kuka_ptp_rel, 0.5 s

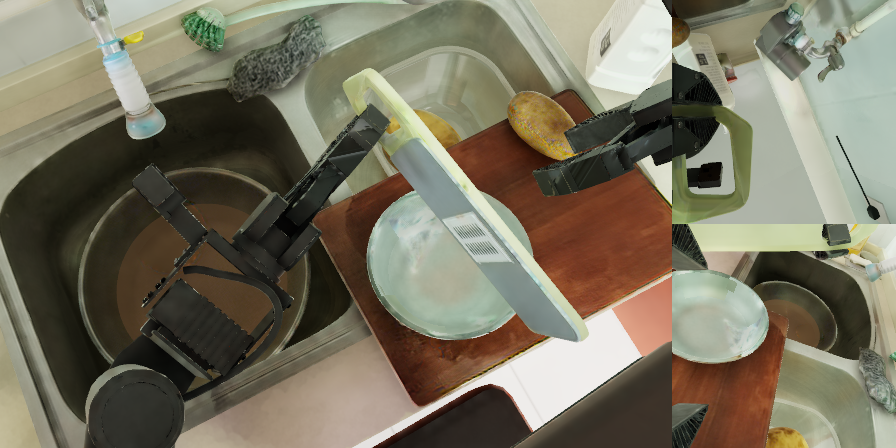R joints 9 -119 34 -129 -114 6 24, 313 -256 356, 26 67 -70, 34 -74 -58, 108. L joints -6 20 -27 -106 87 36 -13, 407 -107 421, 39 -91 12, -38 -4 92, 11. Camera 163 53 1015, 27 -14 -95, -45 -89 0

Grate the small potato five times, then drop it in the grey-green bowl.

R: PTP_REL {A1 3.37, A2 -0.94, A3 -5.41, A4 -2.89, A5 0.26, A6 -0.64, A7 -22.64}
R: GRIP(108.0)
L: GRIP(0.0)
